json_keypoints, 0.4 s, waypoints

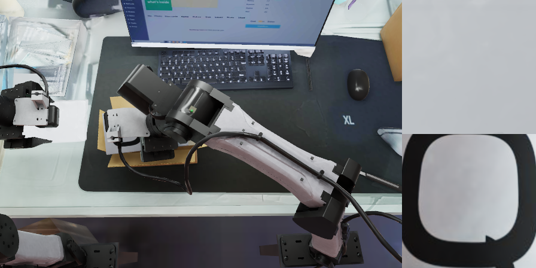R 257 100 234, 23 43 -87, 95 7 29, 92. L 294 323 211, 16 -41 -90, -98 3 -18, 88. Camera 8 -2 865, 35 -2 -94, -5 -100 1
{"right": {"points": [229.3, 48.9, 338.7, 203.9, 96.0, 217.5, 310.9, 104.2, 250.3]}, "left": {"points": [274.9, 371.7, 319.3, 240.6, 324.5, 201.4, 346.6, 321.1, 221.3]}}

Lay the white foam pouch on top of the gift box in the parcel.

{"right": {"points": [229.9, 71.8, 341.8, 228.7, 125.7, 228.8, 295.9, 129.8, 252.6]}, "left": {"points": [275.7, 372.1, 319.1, 246.3, 324.6, 202.3, 341.8, 321.2, 220.1]}}
